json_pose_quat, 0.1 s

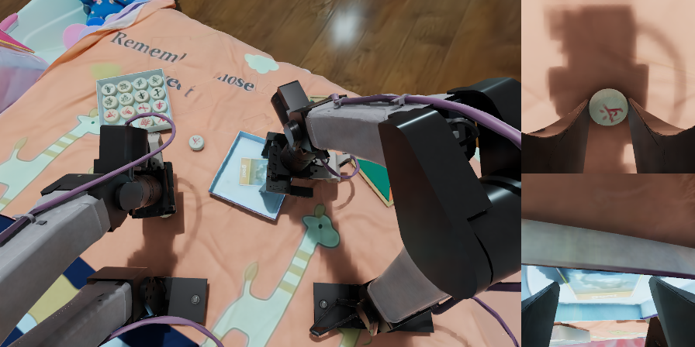R 270 -6 15, 0 22 -98, -100 2 0, 87. L 181 215 29, 33 8 -94, 17 -99 -2, 36. Camera 49 -11 601, 35 3 -94, 4 -100 -2
{"right": {"position": [0.270, -0.006, 0.015], "rotation": [0.078, -0.696, 0.710, 0.078], "gripper": 0.087}, "left": {"position": [0.181, 0.215, 0.029], "rotation": [0.026, -0.982, -0.081, -0.169], "gripper": 0.036}}

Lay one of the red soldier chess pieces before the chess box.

{"right": {"position": [0.268, -0.011, 0.008], "rotation": [0.065, -0.696, 0.712, 0.071]}, "left": {"position": [0.175, 0.212, 0.025], "rotation": [0.014, -0.984, -0.079, -0.156], "gripper": 0.029}}
